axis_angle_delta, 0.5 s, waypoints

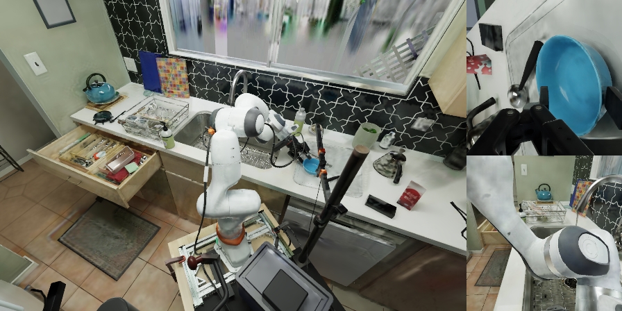R 149 -557 308, -79 -33 -53, 48 22 -85, 58. Camera -439 200 1169, 65 -32 -69, -44 -90 1

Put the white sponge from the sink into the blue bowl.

position: 7.5 4.0 3.3; rotation: 0.51 -0.66 -0.55 7.1; gripper: 5.7
